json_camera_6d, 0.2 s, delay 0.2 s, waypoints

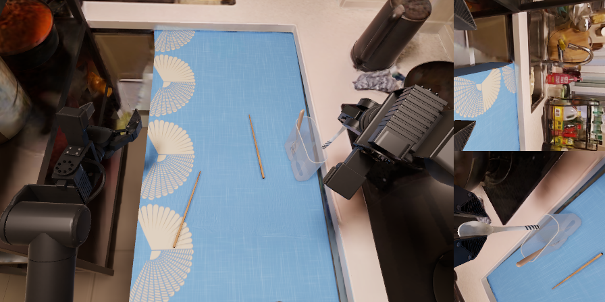R 261 -61 625, 17 -9 98, -82 -56 9, 26. L -274 -117 750, 12 -73 67, 99 15 -2, 108. Camera 843, 7 -44 -89
{"right": {"position": [0.261, -0.061, 0.625], "rotation": [-0.538, 0.824, 0.175, -0.825, -0.558, 0.093], "gripper": 0.026}, "left": {"position": [-0.274, -0.117, 0.750], "rotation": [0.083, -0.665, -0.742, 0.989, 0.146, -0.021], "gripper": 0.108}}

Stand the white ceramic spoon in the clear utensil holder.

{"right": {"position": [0.256, -0.057, 0.670], "rotation": [-0.544, 0.822, 0.169, -0.821, -0.563, 0.094], "gripper": 0.000}, "left": {"position": [-0.274, -0.117, 0.750], "rotation": [0.083, -0.665, -0.742, 0.989, 0.146, -0.021], "gripper": 0.108}}
